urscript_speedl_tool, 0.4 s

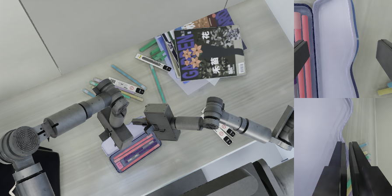R -42 1445 367, -86 48 15, -35 -79 50, 3. L -131 1445 308, -17 98 -11, -58 -1 81, 56. Camera 1535, 0 95 30, 100 0 0

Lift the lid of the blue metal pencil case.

speedl(in_tool([0.005, 0.000, -0.006, -0.07, 0.00, -0.05]), a=5) # right
rq_move(255) # right
speedl(in_tool([-0.009, -0.022, 0.029, 0.00, 0.00, 0.00]), a=5) # left
rq_move(73) # left
